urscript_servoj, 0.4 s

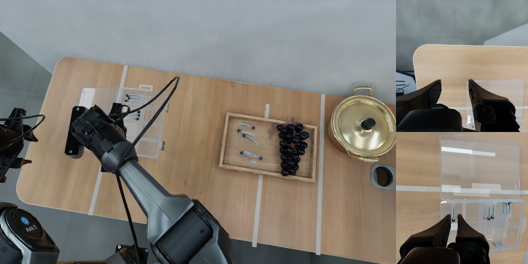R joints 54 131 -112 -1 67 -39, 292 249 67, 10 13 -99, 99 6 10, 14. L joints 50 105 -81 1 68 -42, 224 446 106, 3 3 -100, 100 6 3, 49. Camera 165 8 750, 27 5 -96, 18 -98 0
servoj([0.9398, 2.2891, -1.9582, -0.0153, 1.1736, -0.6729]) # right
rq_move(220) # right
servoj([0.8684, 1.8412, -1.4065, 0.0111, 1.1801, -0.7307]) # left
rq_move(128) # left

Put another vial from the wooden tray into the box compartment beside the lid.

servoj([0.8756, 2.1595, -1.7305, -0.0172, 1.0959, -0.6799]) # right
rq_move(187) # right
rq_move(126) # left
